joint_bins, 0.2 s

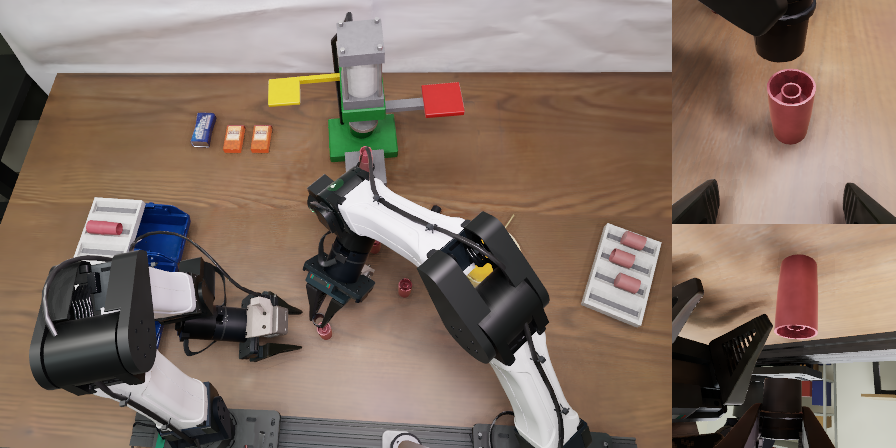R joints 44 128 95 -74 -46 66, 178 92 92, -64 37 -67, -49 -87 -2, 19. L joints 13 100 23 -27 58 106, 171 144 23, 8 -85 -52, -100 -9 0, 58. Camera -6 -4 856, 41 10 -90, 6 -100 -8

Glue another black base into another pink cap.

128 127 128 129 128 128 34 128 128 128 128 128 128 158
